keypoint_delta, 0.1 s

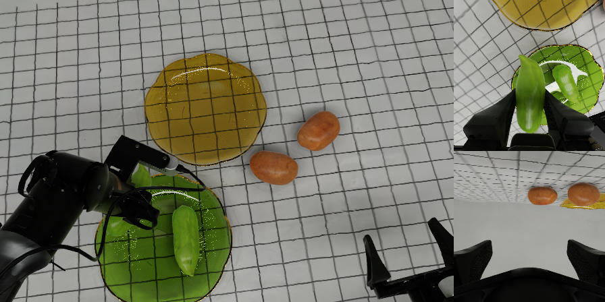R 270 608 65, -22 23 95, -97 5 -24, 100. L -170 647 126, 5 100 7, 90 -1 -43, 44. Camera 748, -1 95 32, 100 1 0

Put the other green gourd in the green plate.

L508540469462501520541500482
